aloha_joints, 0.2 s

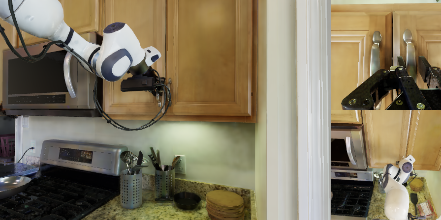R joints 11 0 -15 -109 25 168 -27, 743 -63 600, 87 2 -50, -3 100 -1, 27. Camera 18 -440 512, 91 42 1, 42 -91 1
[0.193, 0.000, -0.265, -1.902, 0.443, 2.930, -0.469, 0.31]

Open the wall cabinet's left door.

[0.192, 0.007, -0.269, -1.882, 0.469, 2.904, -0.493, 0.00]
